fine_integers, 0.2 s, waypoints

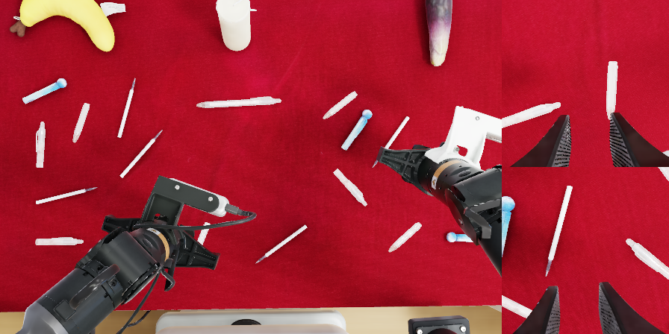R 297 -265 124, 25 -4 -97, -31 -95 -4, 25. L 195 111 122, 6 -8 -99, -34 -94 6, 24. Camera 257 -10 853, 5 0 -100, -2 -100 -1
29698,-26501,12396,30729,-4994,3940,2457,19464,11090,12151,30200,-5317,1164,2389

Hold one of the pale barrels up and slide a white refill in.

32030,-26937,10302,30427,-6637,2446,2422,18892,9027,8606,30578,-5689,345,2373
